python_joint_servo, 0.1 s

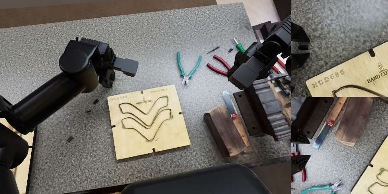R joints -47 -68 44 -118 14 2 98, 389 -293 164, 0 0 -100, 77 64 0, 23. L joints -60 36 -73 -91 -26 31 -84, 487 154 13, 1 0 -100, -94 35 -1, 23. Camera 154 36 779, 31 -3 -95, -9 -100 0
right.servo_j([-0.828, -1.189, 0.759, -2.056, 0.236, 0.029, 1.714])
right.gripper.move(0.023)
left.servo_j([-1.043, 0.624, -1.270, -1.591, -0.448, 0.545, -1.471])
left.gripper.move(0.023)

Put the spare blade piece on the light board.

left.servo_j([-1.040, 0.623, -1.275, -1.580, -0.446, 0.543, -1.464])
left.gripper.move(0.022)
